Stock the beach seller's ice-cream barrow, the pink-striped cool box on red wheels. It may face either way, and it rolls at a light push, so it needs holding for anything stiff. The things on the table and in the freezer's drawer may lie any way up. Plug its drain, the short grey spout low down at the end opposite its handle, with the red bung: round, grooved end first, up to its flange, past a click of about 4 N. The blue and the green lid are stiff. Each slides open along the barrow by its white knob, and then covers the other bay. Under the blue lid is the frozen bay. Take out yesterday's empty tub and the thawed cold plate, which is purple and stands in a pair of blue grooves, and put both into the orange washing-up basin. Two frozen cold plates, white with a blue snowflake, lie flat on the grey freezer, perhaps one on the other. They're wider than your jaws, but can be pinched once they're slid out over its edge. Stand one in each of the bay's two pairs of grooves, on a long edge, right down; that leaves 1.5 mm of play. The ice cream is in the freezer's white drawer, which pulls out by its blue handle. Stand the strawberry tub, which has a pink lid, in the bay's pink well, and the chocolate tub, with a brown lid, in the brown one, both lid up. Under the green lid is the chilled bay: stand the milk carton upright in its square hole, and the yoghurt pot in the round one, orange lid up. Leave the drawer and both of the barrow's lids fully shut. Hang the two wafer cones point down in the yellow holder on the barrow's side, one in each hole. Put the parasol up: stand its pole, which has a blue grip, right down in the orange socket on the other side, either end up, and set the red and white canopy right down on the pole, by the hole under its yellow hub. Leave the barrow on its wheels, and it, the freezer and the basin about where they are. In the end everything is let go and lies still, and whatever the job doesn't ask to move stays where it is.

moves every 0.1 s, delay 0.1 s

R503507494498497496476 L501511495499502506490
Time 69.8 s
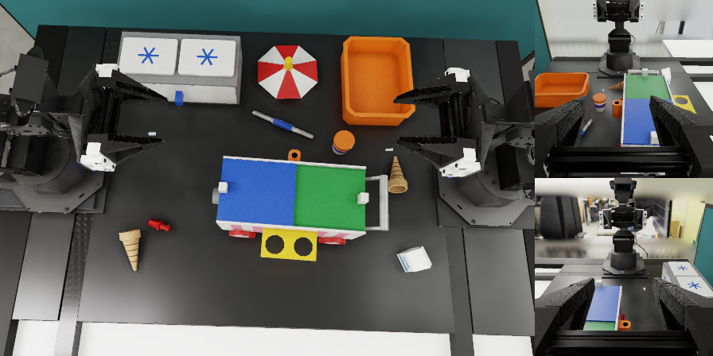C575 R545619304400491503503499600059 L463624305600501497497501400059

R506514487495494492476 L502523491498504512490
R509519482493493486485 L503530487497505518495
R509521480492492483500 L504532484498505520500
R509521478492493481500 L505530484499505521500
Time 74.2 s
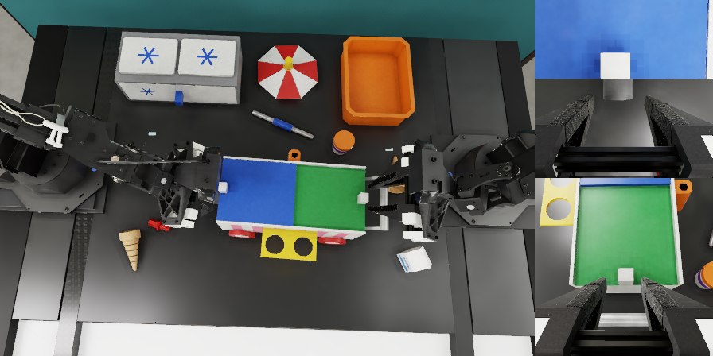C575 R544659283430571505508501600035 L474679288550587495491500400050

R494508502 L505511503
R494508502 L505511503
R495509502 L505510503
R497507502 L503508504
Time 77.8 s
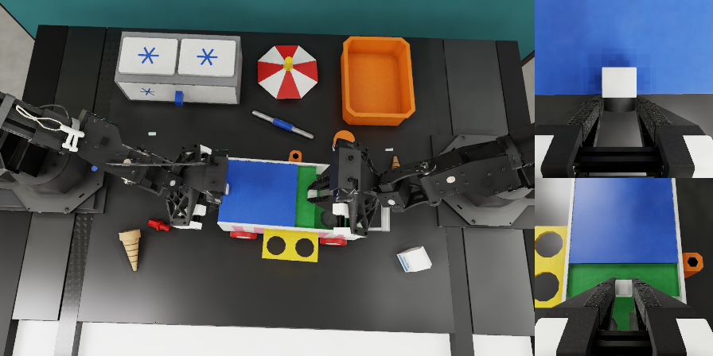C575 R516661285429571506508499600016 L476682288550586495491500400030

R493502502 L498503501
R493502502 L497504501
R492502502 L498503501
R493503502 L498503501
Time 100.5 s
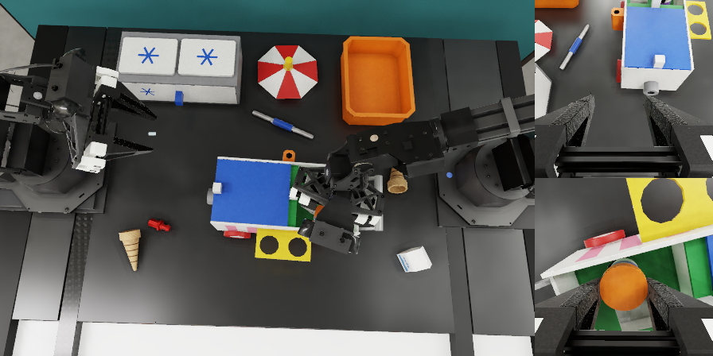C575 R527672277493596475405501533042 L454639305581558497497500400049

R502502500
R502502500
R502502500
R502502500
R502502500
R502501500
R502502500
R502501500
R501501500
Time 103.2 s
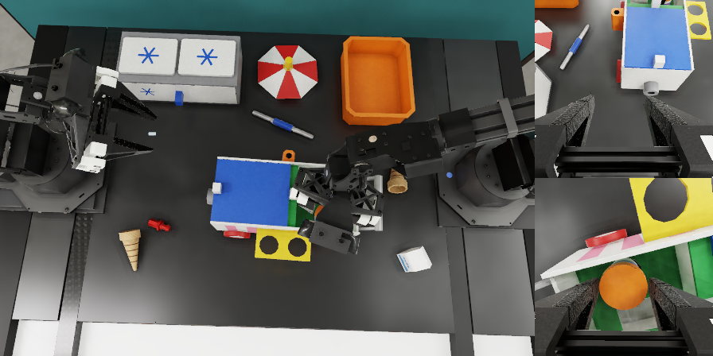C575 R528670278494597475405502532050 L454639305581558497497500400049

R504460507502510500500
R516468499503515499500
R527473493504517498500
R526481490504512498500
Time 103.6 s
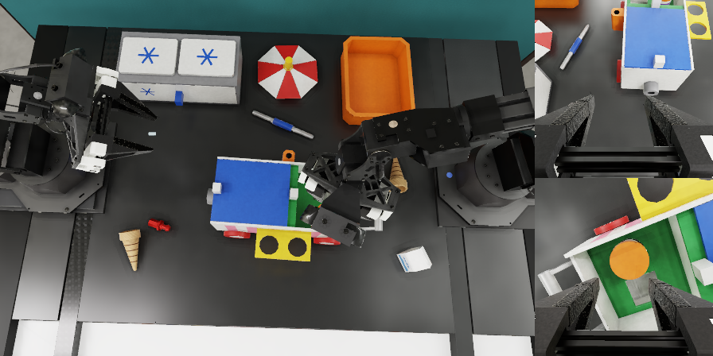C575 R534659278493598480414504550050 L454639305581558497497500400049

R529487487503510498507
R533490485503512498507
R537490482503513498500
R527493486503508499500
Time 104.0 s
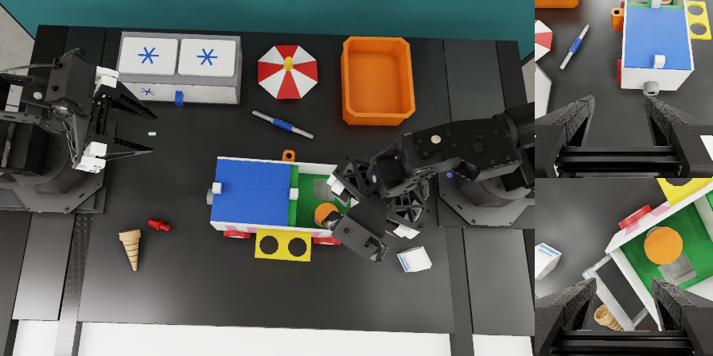C575 R543656274493599484422505563056 L454639305581558497497500400049

R527496487503507499500
R530498486503510499500
R537498481503511498500
R528498485502507499500
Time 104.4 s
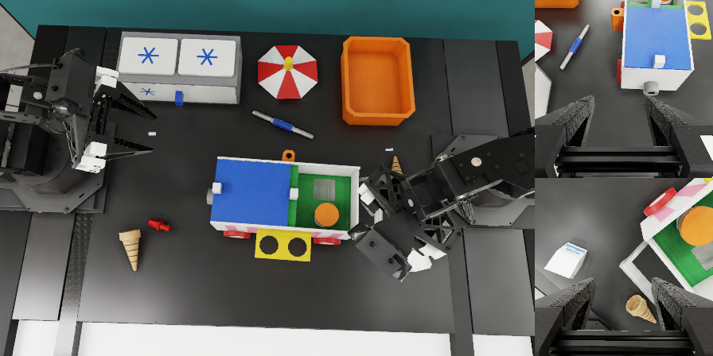C575 R554655269494599488431504572056 L454639305581558497497500400049

R527501486503508499500
R530504485503511498500
R535506481503512498500
R532510483504512498500
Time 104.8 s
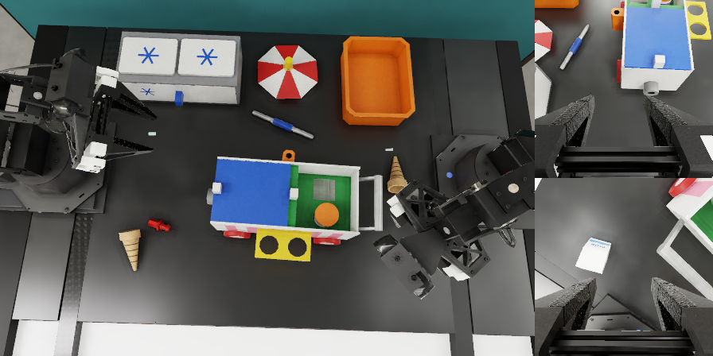C575 R564657263496600492442504581056 L454639305581558497497500400049

R526512486504512498500
R520511489504510498500
R512507493502507499500
R508509496502506499500
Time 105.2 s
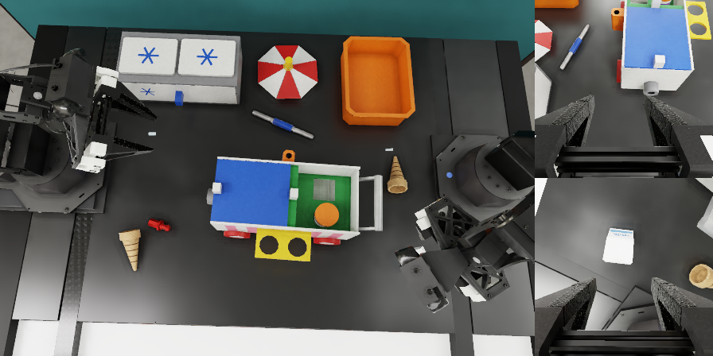C575 R572660259498600496453502588056 L454639305581558497497500400049

R505511497502507499500
R504511497503506499500
R502511498503504499500
R500511499
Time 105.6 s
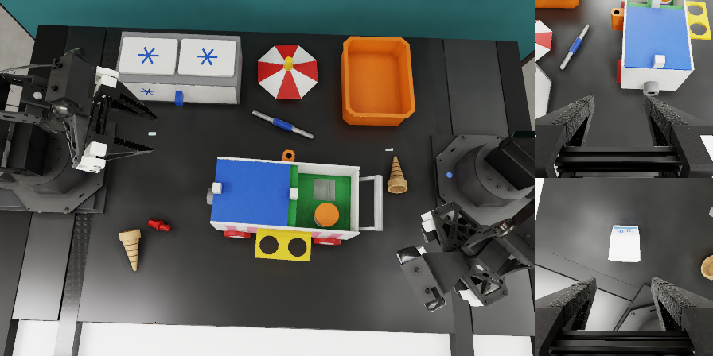C575 R574663258499600498460501592056 L454639305581558497497500400049

R499510499
R499510500501501500500
R500510500
R500507500
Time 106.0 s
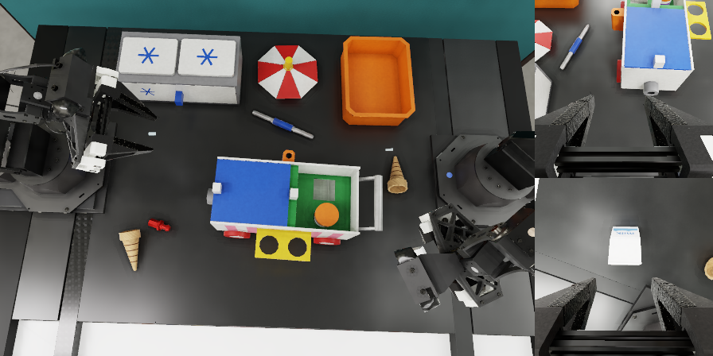C575 R574666258499600499462501592056 L454639305581558497497500400049

R499504500
R499503500
R499502500
R499502500
R499502500
hold
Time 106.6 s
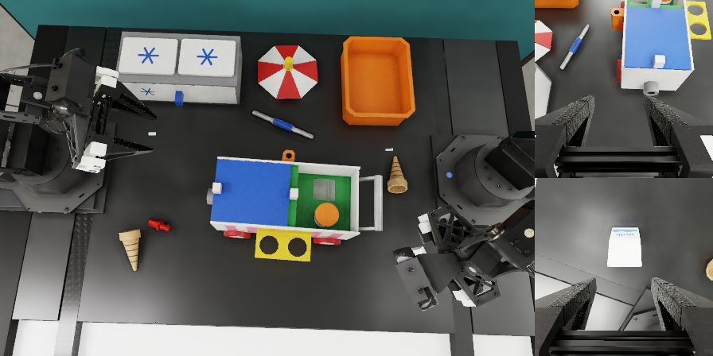C575 R574667258499600499462501592056 L454639305581558497497500400049

hold
hold
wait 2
R499511499
R499520499
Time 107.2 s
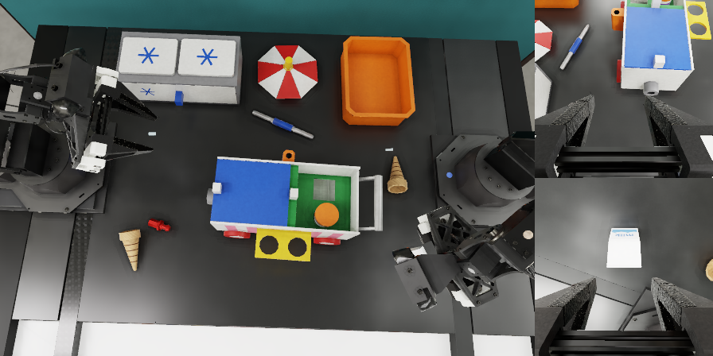C575 R574669258499600499462500592056 L454639305581558497497500400049

R500519500
R501517500
R501517500
R501517501
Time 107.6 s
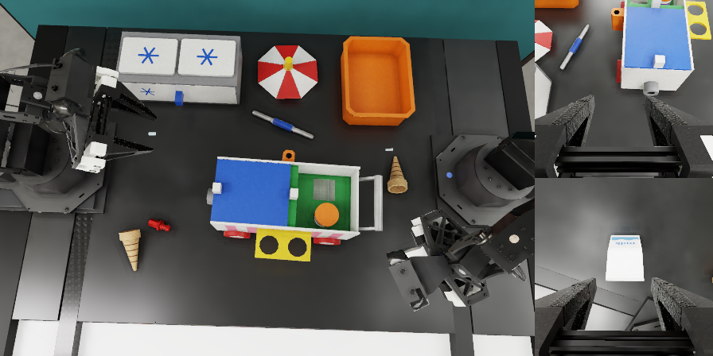C575 R574675257499600499462500592056 L454639305581558497497500400049

R501514501
R501511501
R500507500
R501507501
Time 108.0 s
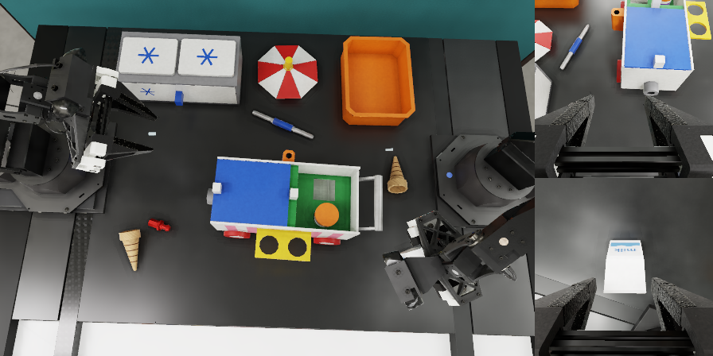C575 R574678257499600499462500592056 L454639305581558497497500400049

R501509501
R501509501
R501508501
R501505501
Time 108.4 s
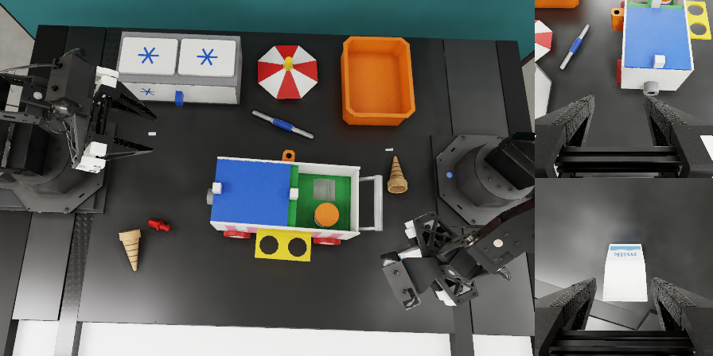C575 R574681257499600499462500592056 L454639305581558497497500400049

R501503501
R502502501501500499460
R501501501501500499460
R501500502500500499460
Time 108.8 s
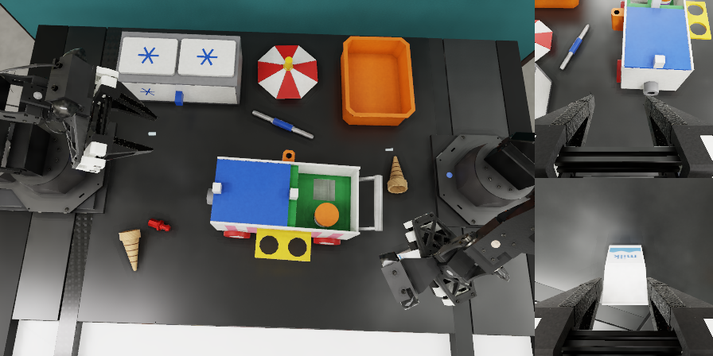C575 R574682257499600500462500592037 L454639305581558497497500400049

R501500501500500499464
R501500501500500499464
R501500501500500500464
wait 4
R500487501500499500490
R500473501500498500490
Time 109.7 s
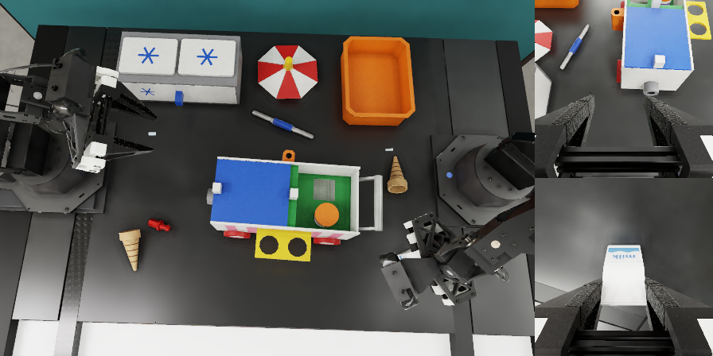C575 R574681258500600500461500592037 L454639305581558497497500400049

R496453501499492501490
R490440502499487502490
R483435508499484502490
R477435512499483502490
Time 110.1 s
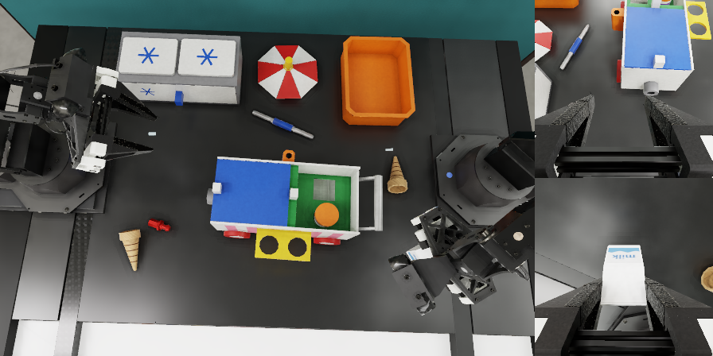C575 R572662260502600501446500584037 L454639305581558497497500400049

R469440519499483502490
R464443523499482502490
R464455523499484503490
R465467522499486502490
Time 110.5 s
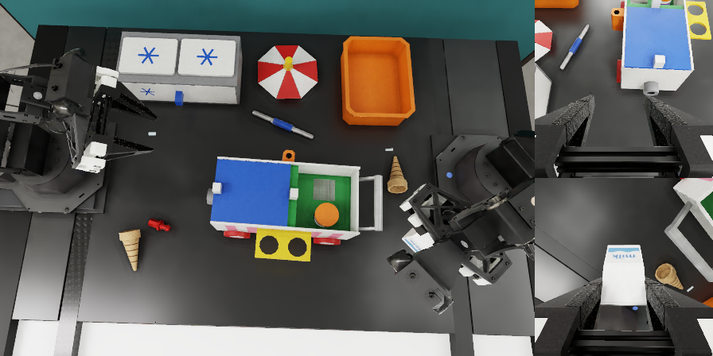C575 R561646268501600500428501569037 L454639305581558497497500400049

R466474521499487502490
R476482514499492502490
R475485514499492502490
R471486516500488502490
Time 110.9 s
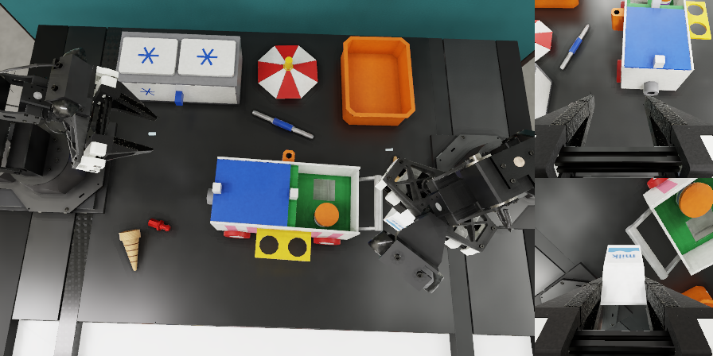C575 R554641273501600499420501560037 L454639305581558497497500400049

R466486521500487501490
R464489523500486501490
R464492523499485502490
R468495520499487502490
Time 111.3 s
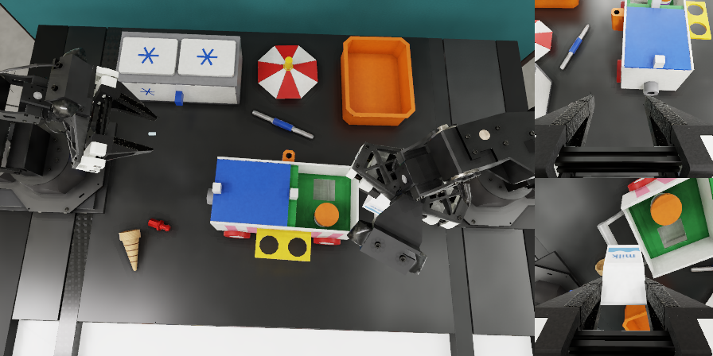C575 R543638281501600499410501544037 L454639305581558497497500400049

R468498520499485502490
R466501521500482502490
R476501515500488502490
R481503512499489502490
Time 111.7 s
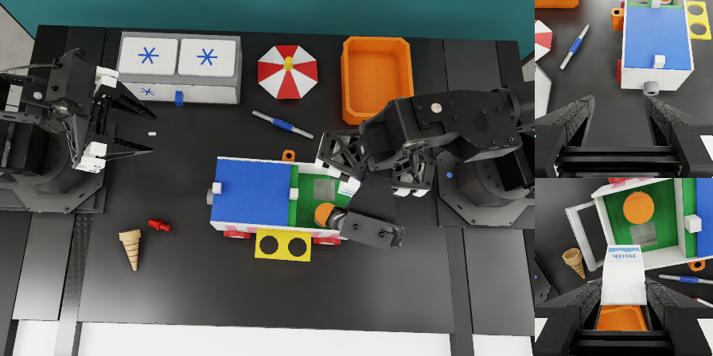C575 R534640289502600499403502526037 L454639305581558497497500400049

R482506509499486502490
R485508506499486502490
R489507505500489503490
R493514501500494502490
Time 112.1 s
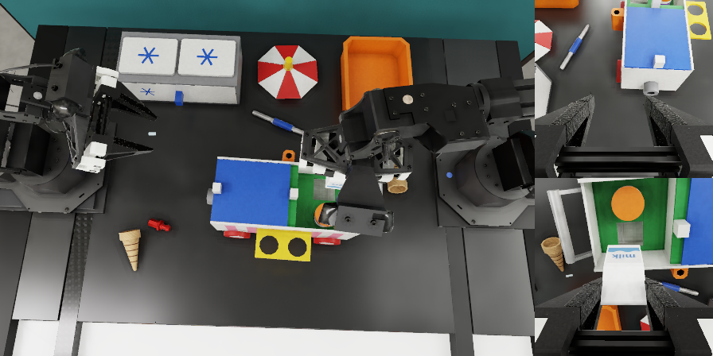C575 R529644291501600498400501509037 L454639305581558497497500400049

R497524500500497501490
R498528500
R498526500
R498521500
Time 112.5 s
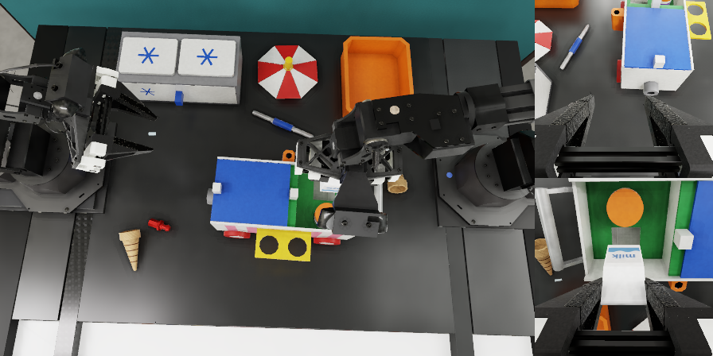C575 R529652291501600498400501507037 L454639305581558497497500400049

R499516500
R499512500
R499511500
R498509500
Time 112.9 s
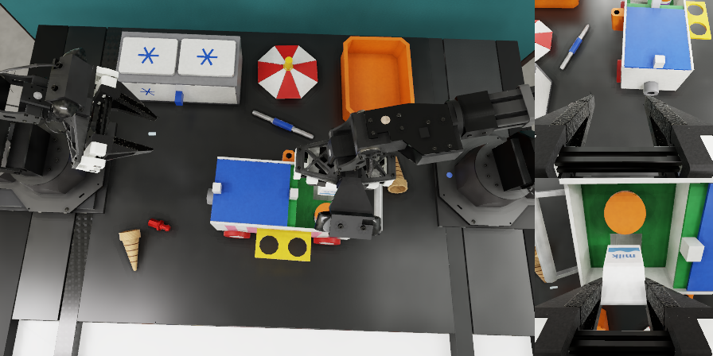C575 R529658291501600498400501507037 L454639305581558497497500400049

R498508500
R498507500
R499507500
R499506501
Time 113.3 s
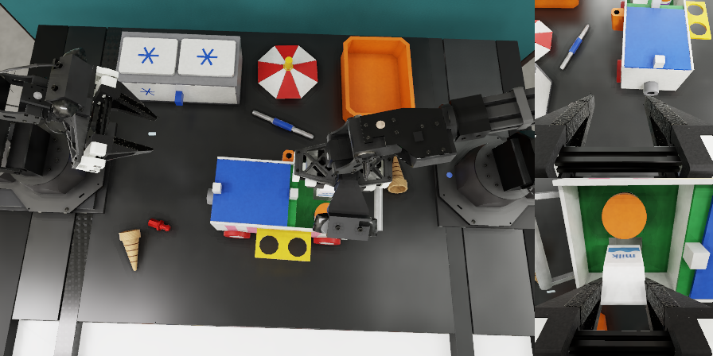C575 R529661291500600498400501507037 L454639305581558497497500400049

R499503500
hold
hold
R499499500
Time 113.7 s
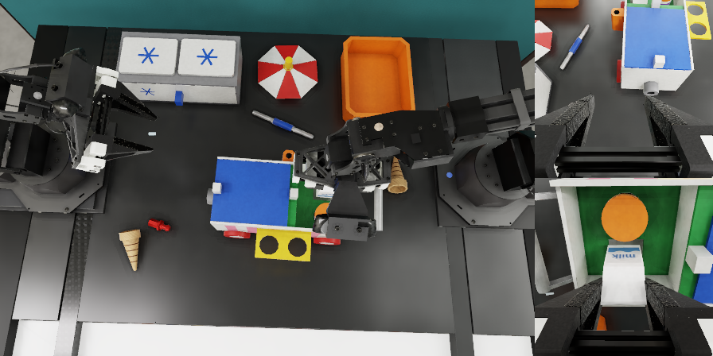C575 R528662291500600498400500507037 L454639305581558497497500400049

R498498500
R498498500
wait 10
R501509501
R501516501
R502519501
R503519501
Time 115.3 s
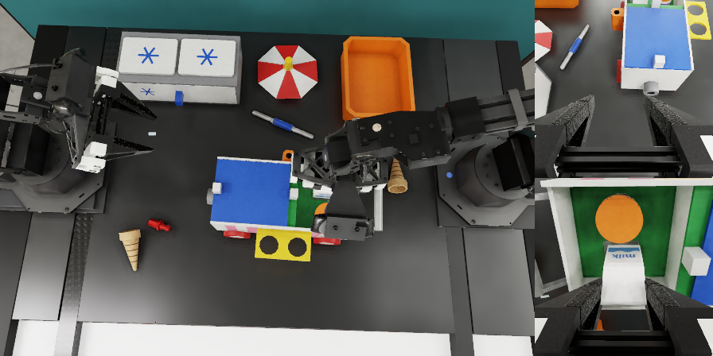C575 R527664291498600498400498507037 L454639305581558497497500400049

R504519500
R504516500
R505513500
R503512500
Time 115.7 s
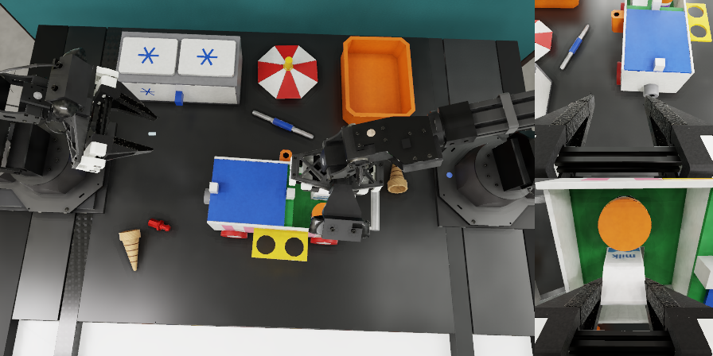C575 R528669291499600498400499507037 L454639305581558497497500400049

R503512500
R502512500
R503510500
R504507500
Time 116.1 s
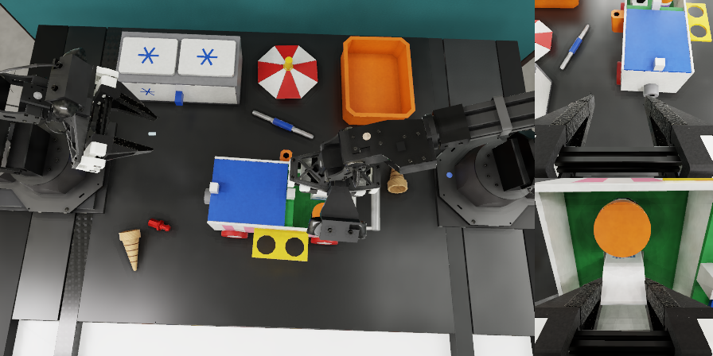C575 R527672291499600498400499507037 L454639305581558497497500400049

R504505500
R504504500
R504504500
R503502500
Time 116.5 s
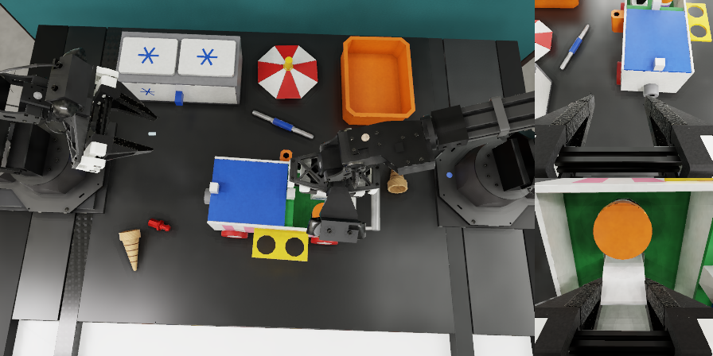C575 R528672291499600498400499507037 L454639305581558497497500400049

R502502500
R502501500
hold
hold
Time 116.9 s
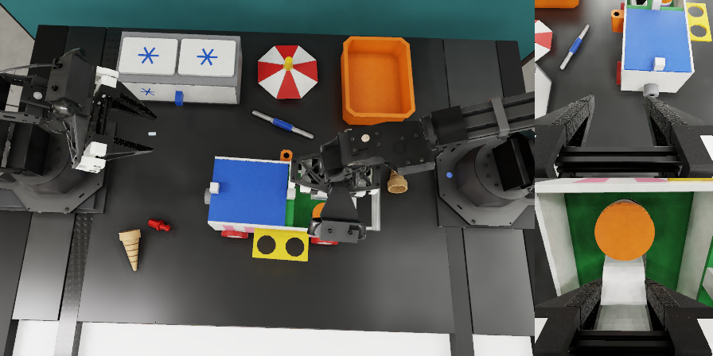C575 R528673291500600498400500507037 L454639305581558497497500400049

hold
hold
hold
hold
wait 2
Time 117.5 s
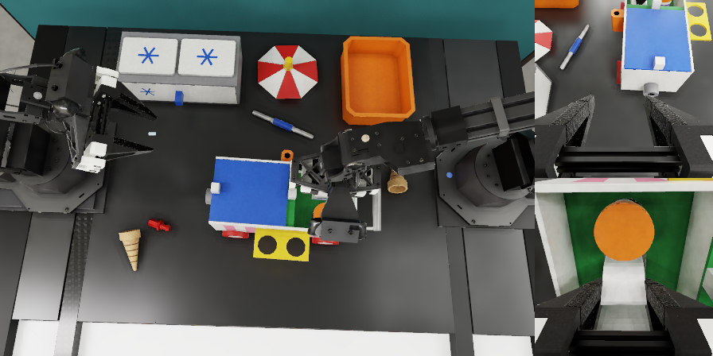C575 R528673291500600498400500507037 L454639305581558497497500400049

R500499500500499500514
R500500500500499500509
R499500501500500500507
hold
hold
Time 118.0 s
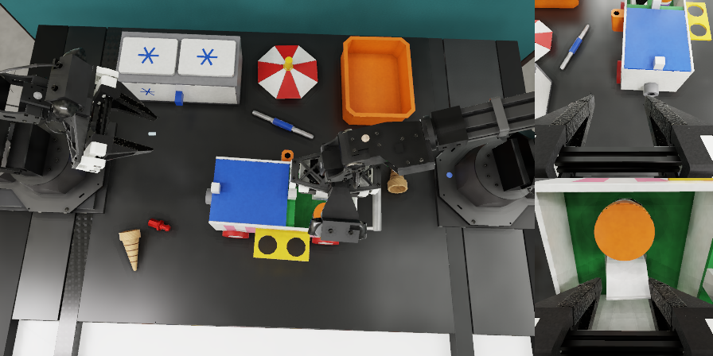C575 R528673291500600498400500507045 L454639305581558497497500400049

hold
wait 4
R497498500500500501500 L502500499501500505484
R496496500 L503502498501501511484
R497484500 L509501494501501517491
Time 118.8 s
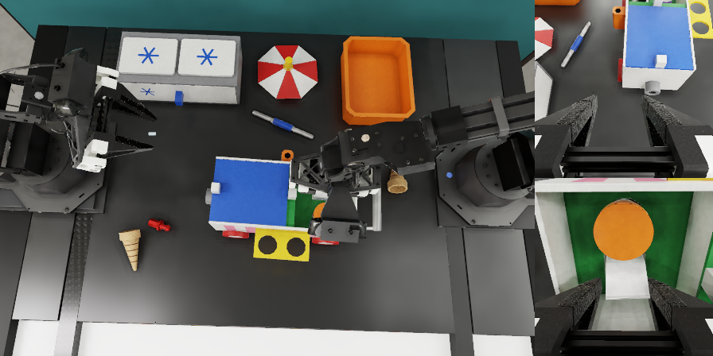C575 R528672291500600498400500507045 L455640306576565498497501400034

R498472500 L513500490500501520500
R503462499500500503500 L518500485501502521500
R507456499500500506500 L522501482501502521500
R506468499500500506500 L516500487501501513500
